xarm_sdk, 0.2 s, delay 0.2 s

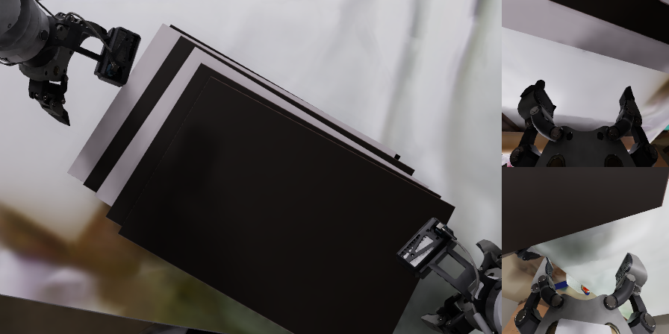R 269 -252 61, 12 13 -98, 82 -58 2, 121. L 467 313 65, 0 -20 -98, -100 9 -2, 121. Camera 243 27 877, 17 3 -99, 17 -99 0
right.set_servo_cartesian([269.1, -252.0, 60.6, 178.9, -10.0, 55.0])
right.set_gripper_position(850)
left.set_servo_cartesian([467.2, 313.1, 65.0, -178.9, -11.7, -95.2])
left.set_gripper_position(850)

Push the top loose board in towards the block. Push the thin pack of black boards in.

right.set_servo_cartesian([239.8, -218.8, 38.8, 180.3, -0.4, 60.9])
left.set_servo_cartesian([473.5, 280.9, 41.4, -180.0, -0.6, -100.9])
